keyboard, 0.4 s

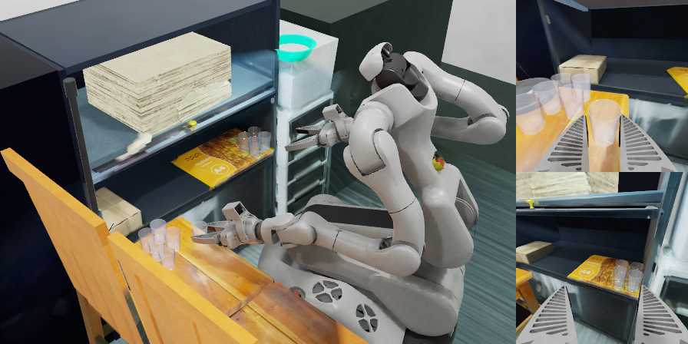R 127 1089 1799, -86 38 33, 36 1 93, 119. L -181 1211 1426, -78 42 45, 50 -1 87, 55. Camera 1256, 0 56 83, 100 0 0

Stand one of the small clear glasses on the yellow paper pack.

R> x1 L> x14
